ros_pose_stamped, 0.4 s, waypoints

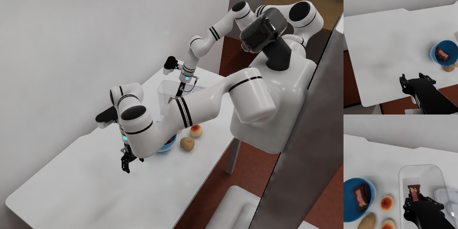R 427 -150 81, 22 8 -97, 28 -96 -1, 31. L 322 300 153, -1 0 -100, -16 -99 0, 62. Camera -136 744 1006, 40 -60 -70, -83 -56 0
right_pose: {position: {x: 0.4270, y: -0.1497, z: 0.0813}, orientation: {x: -0.983, y: -0.141, z: -0.115, w: 0.024}}
right_gripper: {position: 0.0307}
left_pose: {position: {x: 0.3224, y: 0.2999, z: 0.1526}, orientation: {x: -0.997, y: 0.081, z: 0.003, w: 0.001}}
left_gripper: {position: 0.0616}

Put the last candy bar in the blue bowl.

right_pose: {position: {x: 0.4260, y: -0.1436, z: 0.1897}, orientation: {x: -0.981, y: -0.149, z: -0.122, w: 0.018}}
right_gripper: {position: 0.0000}
left_pose: {position: {x: 0.3224, y: 0.3001, z: 0.1526}, orientation: {x: -0.997, y: 0.080, z: 0.003, w: 0.001}}
left_gripper: {position: 0.0620}
